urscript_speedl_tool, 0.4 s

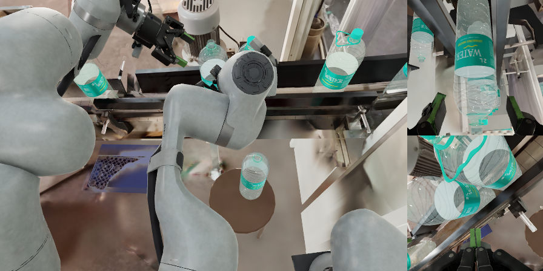R 18 595 497, -10 80 60, 69 49 -54, 0. L -92 576 620, 75 65 -12, 21 -7 97, 87. Camera 860, -7 87 49, 100 8 0

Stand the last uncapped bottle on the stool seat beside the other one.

speedl(in_tool([0.036, -0.030, 0.056, 0.00, 0.00, 0.00]), a=5) # right
rq_move(255) # right
speedl(in_tool([0.029, 0.009, 0.123, 0.00, 0.00, 0.00]), a=5) # left
rq_move(0) # left
